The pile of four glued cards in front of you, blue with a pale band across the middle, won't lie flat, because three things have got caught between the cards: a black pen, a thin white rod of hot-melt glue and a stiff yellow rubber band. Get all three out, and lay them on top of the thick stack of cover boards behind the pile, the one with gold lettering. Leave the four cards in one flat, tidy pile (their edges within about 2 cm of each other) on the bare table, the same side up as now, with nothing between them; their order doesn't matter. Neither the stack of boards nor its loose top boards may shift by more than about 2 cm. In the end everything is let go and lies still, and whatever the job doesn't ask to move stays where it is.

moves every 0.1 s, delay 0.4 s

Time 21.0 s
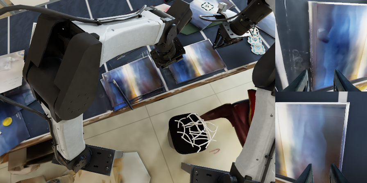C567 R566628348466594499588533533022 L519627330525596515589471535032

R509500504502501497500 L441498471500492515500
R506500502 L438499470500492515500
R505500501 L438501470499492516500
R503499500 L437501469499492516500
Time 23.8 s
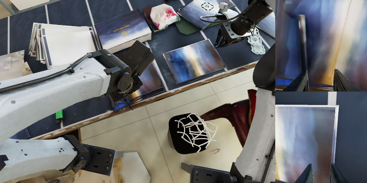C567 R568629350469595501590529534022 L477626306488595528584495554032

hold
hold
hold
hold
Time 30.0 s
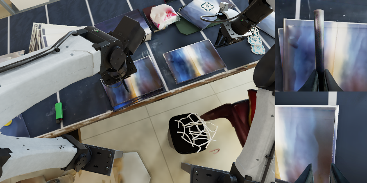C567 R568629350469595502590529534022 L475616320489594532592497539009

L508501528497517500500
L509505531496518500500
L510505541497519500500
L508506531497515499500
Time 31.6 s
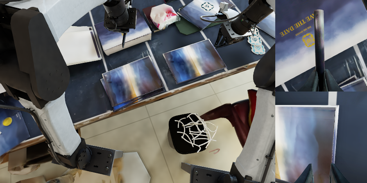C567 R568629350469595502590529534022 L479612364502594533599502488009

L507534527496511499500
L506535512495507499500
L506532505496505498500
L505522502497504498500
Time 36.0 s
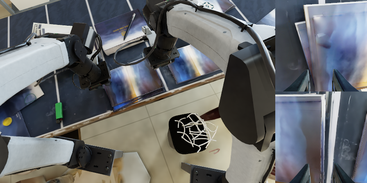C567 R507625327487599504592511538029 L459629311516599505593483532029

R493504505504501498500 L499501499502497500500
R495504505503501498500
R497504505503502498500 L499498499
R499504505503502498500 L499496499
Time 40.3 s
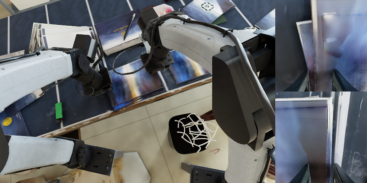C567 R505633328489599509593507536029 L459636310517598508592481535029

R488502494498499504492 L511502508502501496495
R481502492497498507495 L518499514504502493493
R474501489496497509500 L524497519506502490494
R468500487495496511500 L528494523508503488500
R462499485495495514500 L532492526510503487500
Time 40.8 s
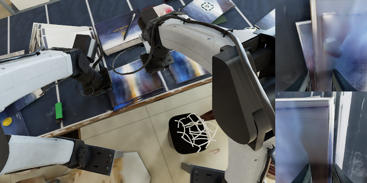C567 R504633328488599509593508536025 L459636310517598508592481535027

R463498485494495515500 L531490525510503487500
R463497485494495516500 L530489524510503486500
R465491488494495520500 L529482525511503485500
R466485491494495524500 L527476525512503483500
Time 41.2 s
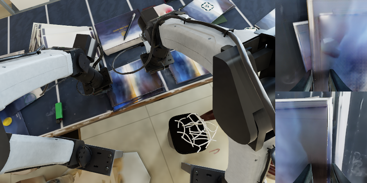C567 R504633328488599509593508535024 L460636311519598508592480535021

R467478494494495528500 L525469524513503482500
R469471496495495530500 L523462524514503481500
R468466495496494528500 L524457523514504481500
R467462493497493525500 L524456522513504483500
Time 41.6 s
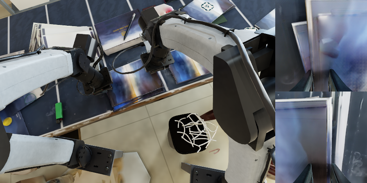C567 R505633328485599508593511534023 L460636311519598508591479535021

R473463490498491520500 L529462523511502485500
R479465489498489517500 L534467526510499486500
R492467492498490515500 L548470530509498486500
R504468495498491514500 L560471534509498486500
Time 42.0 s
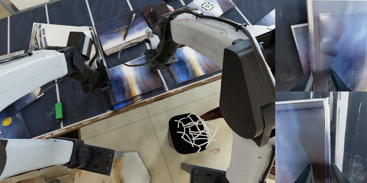C567 R505631329472596504591525532023 L460631312525596512590472535021

R504470496498491514500 L560474535509499487500
R504471496498491514500 L561477535509499487500
R505473497498491514500 L561479535509499488500
R501476496497492514500 L557479534510500489500
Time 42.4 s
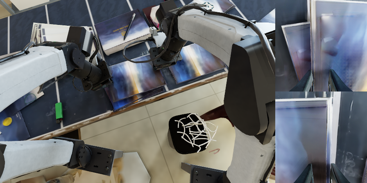C567 R511630330471596502590527533023 L466628314526596513589471535021

R504479495496493514500 L560479535510500489500
R506483495495494513500 L561478536510500489500
R503487493494494513500 L557479535510500490500
R506489493493494513500 L560479534510500489500
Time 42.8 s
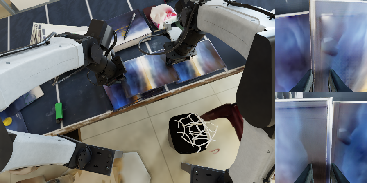C567 R523628334471596503590526534023 L478628317528595511589470535021

R508489493493494513500 L561479533510500490500
R504488492493494512500 L557479532510500490500
R507488493493495512500 L560479532509500490500
R508488493492495512500 L561480531508499490500
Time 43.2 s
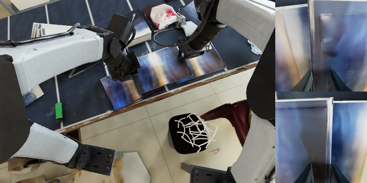C567 R534627337471596503590527534022 L489628321527596510589471535021

R503488492493495512500 L557480529508499490500
R506490492493496511500 L558482527507500490500
R507492492493496511500 L557484525507500491500
R506492495494496511500 L555484525507500492500
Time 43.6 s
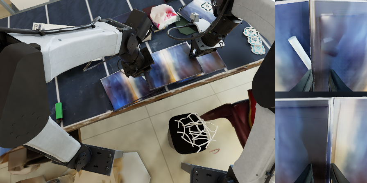C567 R545628340471596502590527534022 L500629325527596510590472534021

R506495495494496510500 L553487523507500492500
R501496494494496510500 L548489520506500492500
R497497495495496509500 L543490519506500492500
R495496494495497509500 L539490517506500492500
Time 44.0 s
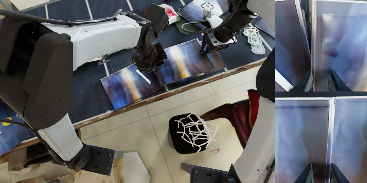C567 R556629344470596502590527533022 L510629330526596510590472534021

R492495493495497509500 L536489515506500492500
R489492491495497509500 L533487514506500492500
R488492492496498508500 L530487513506501492500
R487492492496498508500 L528487512506501492500
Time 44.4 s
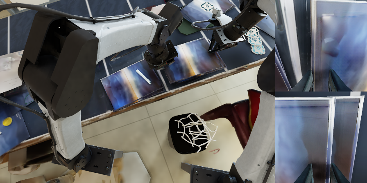C567 R564631346470595501590528533022 L517632332526596510590473533021

R487493494496499508500 L527488512506501493500
R488494495497499507500 L528488512505501493500
R490495495497500507500 L528489512505501493500
R489494495497500507500 L527489511505501493500
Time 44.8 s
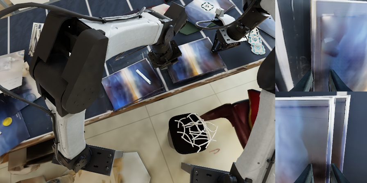C567 R566632347470595501590528532022 L520632333526596510590473533021

R487493495497499507500 L525487510506501493500
R485492495497499507500 L523486510506501493500
R485491494497499507500 L522486510506501493500
R485490494498499507500 L522486510505501492500
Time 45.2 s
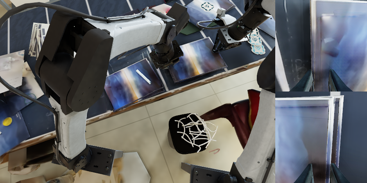C567 R568633348470595501591528531022 L521634334525596510591473533021

R485490493497499507500 L522486510505501492500
R485491493497499507500 L521487510505501493500
R484492492497498507500 L520488509505501493500
R482495490496498507500 L518491507504501494500
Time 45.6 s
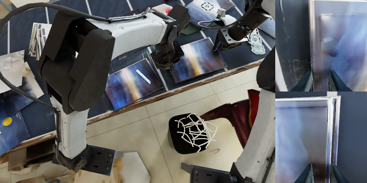C567 R568633348470595502591528531022 L522634334525596510591473532021

R481497489495498507500 L516492505504501494500
R481497489495498507500 L516492506504501494500
R482497489495498507500 L516492506504501493500
R481497489495498507500 L516492506504501493500
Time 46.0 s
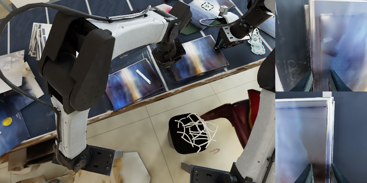C567 R569632349471596504591527532022 L523632335526596511590472532021

R481501488495498507500 L516496505504501493500
R480505488495498507500 L515500504503501493500
R479508487495498507500 L514503503503501493500
R479510487495498507500 L514507502504501493500
R482507490497498506500 L510509500503501495500
R486504494499499504500 L507508500502501497500
R498501502502499499500 L494509495499500502500
R509499508504500495500 L481513489496499508500
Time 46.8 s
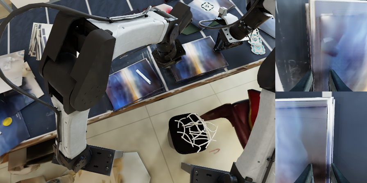C567 R569634348470595502591528531022 L523634334525596511591473533021

R511498510505500493500 L477514487495499509500
R519498514507500491500 L468516482493498513500
R527499517508501488500 L460518476491498516500
R525496516507500489500 L463513478492498514500
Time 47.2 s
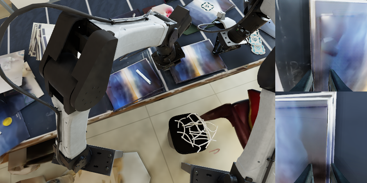C567 R568636348470595502591528531022 L523635333525596510591473533021

R522492513506500491500 L469506482493499510500
R512487506503500495500 L482494490496499505500
R504486498499500499500 L491485495499500501500
R498483493497500501500 L498476498500500498500
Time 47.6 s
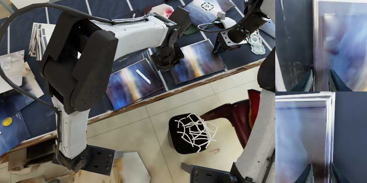C567 R569636349472596503591526532022 L521637332522597509591476533021

R495480493497500503500 L503468502502500495500
R498487495 L487470497503494502509
R501492498 L468476488502488510509
R504498500 L451484481501484516506
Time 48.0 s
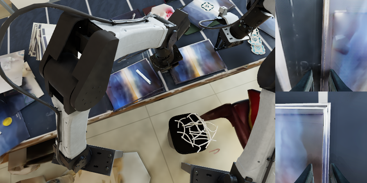C567 R569631350471596504591526532022 L521636332522597509591476533021

R507502501 L437493476499482519500
R507502503501500497500 L432499475498482521500
R508503504502500496500 L443500479497487517500
R508502504502500496500 L448500482498488516500
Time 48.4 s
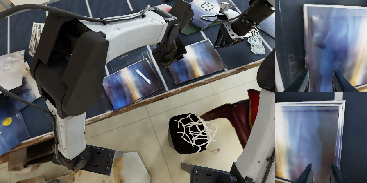C567 R567627348467594501590531532022 L522627334524595517588471537029

R508502504502500496500 L451500483498489516500
R507502502501500497500 L450500482498488516500
R506502501 L452499483497489515500
R504501500 L455499483497490514500
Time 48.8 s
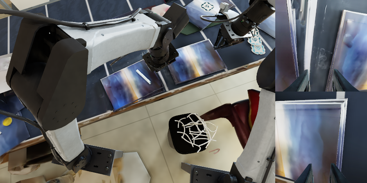C567 R567628348467594501590531532022 L512627330513597520586479547029

R502501500 L458499484497492514500
L460500484497493513500
L461502484497491515500
L461503484497488517500
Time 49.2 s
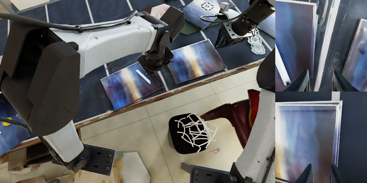C567 R568628348469595502590529532022 L506626328505597522583483553029

L461505484497486519500
L463505484497487518500
L468505485497491516500
L471505487496494514500
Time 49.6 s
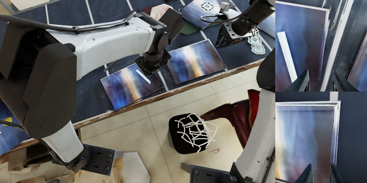C567 R568628349470595502590528533022 L503627328499597524580487559029

L472504488495496512500
L473504488495497512500
L474504488495498511500
L477504489495498510500
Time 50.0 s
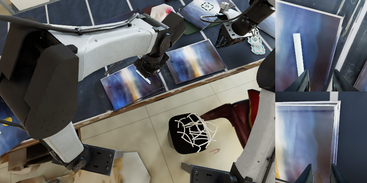C567 R568628349470595502590528533022 L500627327492597525575490565029

L481504490495499508500
L486505490495499506500
L490504493497499504500
L493503496498499502500
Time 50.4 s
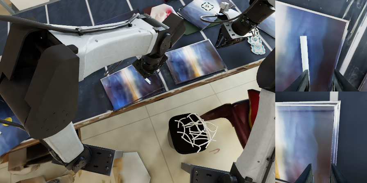C567 R568628349470595502590528533022 L497627326487596524574494567029

L496502498
L498501499
hold
hold
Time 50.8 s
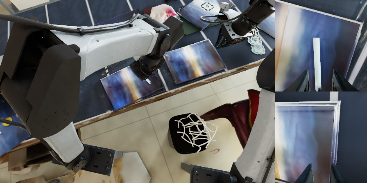C567 R568628349470595502590528533022 L494627324481596521574500567029

hold
hold
L502500501
hold
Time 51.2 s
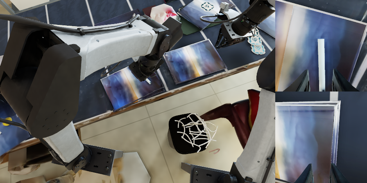C567 R568628349470595502590528533022 L494628323481596520574501567029

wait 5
L502508500
L502517498
L502522498
L503524498
L504520500
L505517501
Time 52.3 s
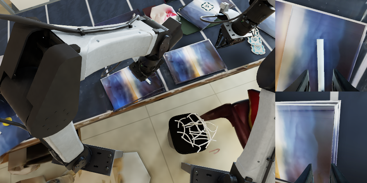C567 R568628348470595502590528532022 L494629323481596520574500568029

L505510501
L505506501
L505505500
L505505500
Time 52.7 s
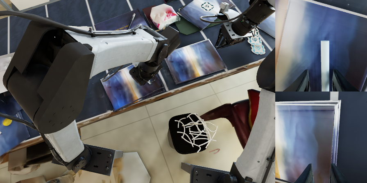C567 R568628348470595502590528532022 L493636323480596520573501568029

L505505501500501499495
L505505501500501499495
L504505501500500499490
L504505500500500499490
L504505500500500499490
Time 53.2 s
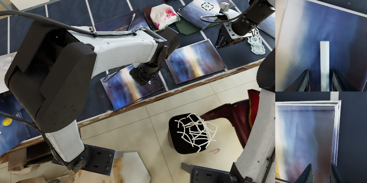C567 R568628348469595502590528532022 L493636323480596520573501568029

L504505500500501499491
L504505501500501499492
L504505501500501499494
L504505501500500499495
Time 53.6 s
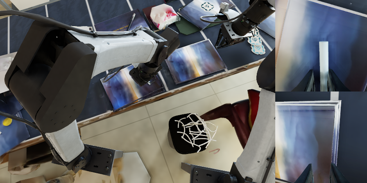C567 R568628348469595502590528532022 L493636322480596519573502568016

L504505501500500499495
L504505501500501499495
L504505501500501499505
L504498501
